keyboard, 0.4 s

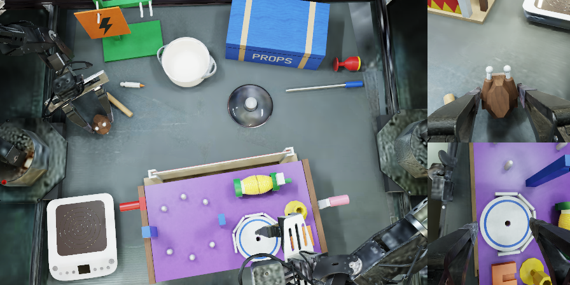R 87 768 -45, -56 82 8, -15 -20 97, 63. L -284 915 244, 43 53 -73, -87 1 -50, 45. Camera 949, -1 98 21, 100 1 0

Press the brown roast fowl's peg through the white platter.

R> d4 r6 w12 k1 L> r9 s1 x45
